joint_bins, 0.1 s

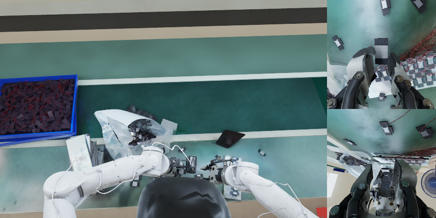R joints -42 -25 24 -111 131 31 -33, 378 -155 82, 24 53 -81, -97 15 -19, 34. L joints 23 -67 -6 -91 42 -24 -50, 387 -49 78, 11 -47 -88, -99 5 -15, 19. Camera 76 20 1224, 48 1 -88, 3 -100 1

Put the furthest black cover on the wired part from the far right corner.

127 127 128 127 128 127 127 71 127 125 129 131 129 124 129 0
